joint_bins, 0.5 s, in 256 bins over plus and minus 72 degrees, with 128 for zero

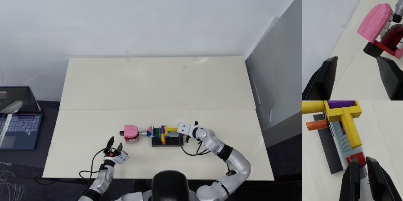R joints -66 -68 47 -19 47 52 32, 328 -91 150, 41 50 -76, 91 -31 29, 10. L joints 46 83 20 -37 -18 3 17, 273 229 150, 94 -21 -26, -33 -51 -79, 54. Camera -9 57 1138, 45 0 -89, -2 -100 -1

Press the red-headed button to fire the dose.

121 111 119 123 135 132 142 125 128 128 128 128 128 128 128 172
